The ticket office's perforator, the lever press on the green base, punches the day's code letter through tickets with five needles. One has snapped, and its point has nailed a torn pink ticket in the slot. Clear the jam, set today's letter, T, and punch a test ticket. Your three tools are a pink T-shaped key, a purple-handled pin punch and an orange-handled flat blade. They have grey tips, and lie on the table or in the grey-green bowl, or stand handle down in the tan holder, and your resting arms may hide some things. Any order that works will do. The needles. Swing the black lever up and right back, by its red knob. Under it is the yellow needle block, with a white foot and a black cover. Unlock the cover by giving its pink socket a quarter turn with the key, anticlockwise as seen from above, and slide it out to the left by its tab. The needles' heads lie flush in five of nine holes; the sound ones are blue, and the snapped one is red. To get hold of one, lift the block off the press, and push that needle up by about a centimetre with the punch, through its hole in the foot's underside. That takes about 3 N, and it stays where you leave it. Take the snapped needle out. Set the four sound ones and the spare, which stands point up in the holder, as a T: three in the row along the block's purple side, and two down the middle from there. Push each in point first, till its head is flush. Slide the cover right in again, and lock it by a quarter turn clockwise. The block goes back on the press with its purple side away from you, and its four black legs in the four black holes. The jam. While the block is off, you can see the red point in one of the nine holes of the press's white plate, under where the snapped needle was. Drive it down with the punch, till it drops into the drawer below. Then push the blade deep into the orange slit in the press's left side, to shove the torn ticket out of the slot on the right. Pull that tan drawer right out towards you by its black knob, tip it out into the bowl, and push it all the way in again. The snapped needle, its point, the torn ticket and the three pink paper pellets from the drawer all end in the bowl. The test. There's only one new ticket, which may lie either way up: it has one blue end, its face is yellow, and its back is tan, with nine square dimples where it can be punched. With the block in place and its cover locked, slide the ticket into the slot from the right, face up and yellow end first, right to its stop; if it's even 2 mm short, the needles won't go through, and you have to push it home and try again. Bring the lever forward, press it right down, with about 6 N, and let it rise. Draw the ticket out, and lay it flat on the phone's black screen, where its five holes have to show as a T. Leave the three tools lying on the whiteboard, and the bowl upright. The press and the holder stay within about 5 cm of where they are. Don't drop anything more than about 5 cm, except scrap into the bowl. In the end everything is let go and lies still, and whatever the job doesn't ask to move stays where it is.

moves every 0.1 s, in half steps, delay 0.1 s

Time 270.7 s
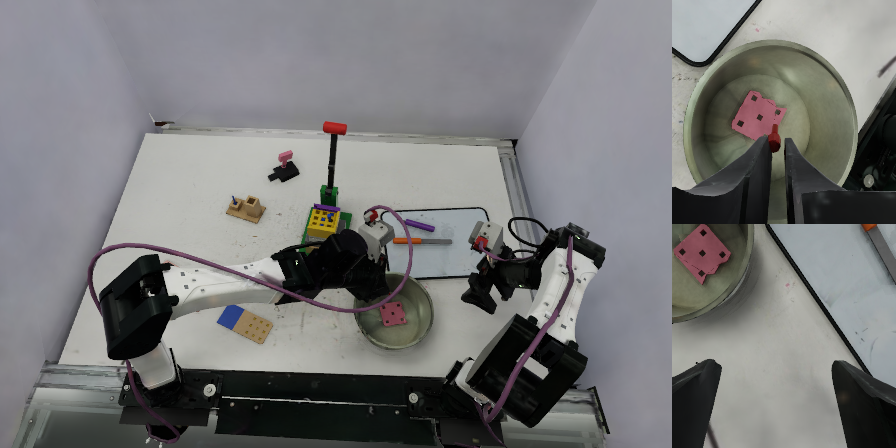C558 R571698340439568540554499584076 L526700337577555531557462427009

L521518474496504491493
L521520474497504492493
L520524475496504493493
L516524477495504496493
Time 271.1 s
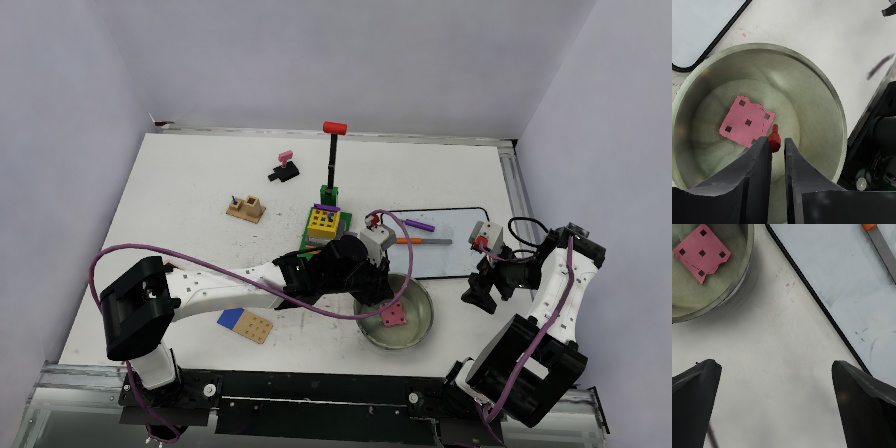C558 R571698340439568540554499584076 L528700334580552531554460426009

L514526481495504496493
L512526485
L509528485496502501524
L507528486496502501524
